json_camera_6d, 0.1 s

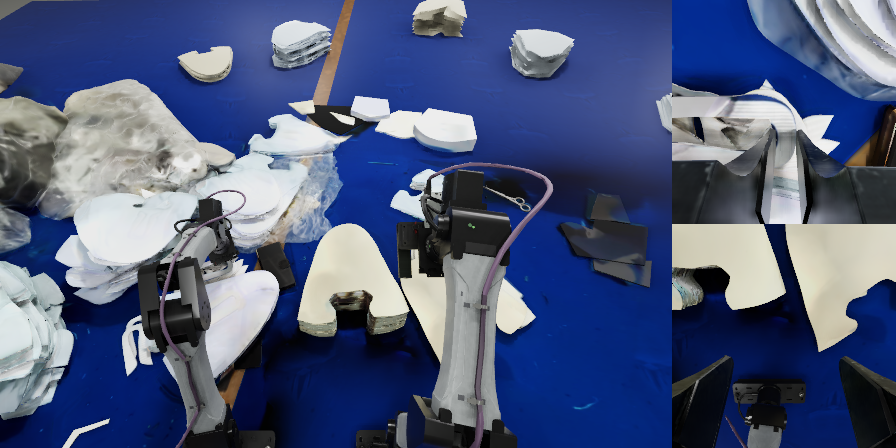R 184 94 637, 2 20 98, 100 -1 -2, 87. L -333 111 988, -17 23 96, 92 -31 24, 17. Camera 873, -1 -62 -78
{"right": {"position": [0.184, 0.094, 0.637], "rotation": [-0.004, -0.980, 0.200, 1.000, -0.007, -0.015], "gripper": 0.087}, "left": {"position": [-0.333, 0.111, 0.988], "rotation": [-0.354, -0.921, 0.163, 0.920, -0.312, 0.237], "gripper": 0.017}}

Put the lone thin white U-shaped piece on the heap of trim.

{"right": {"position": [0.184, 0.094, 0.637], "rotation": [-0.004, -0.980, 0.200, 1.000, -0.007, -0.015], "gripper": 0.087}, "left": {"position": [-0.333, 0.111, 0.988], "rotation": [-0.352, -0.922, 0.163, 0.920, -0.310, 0.239], "gripper": 0.035}}
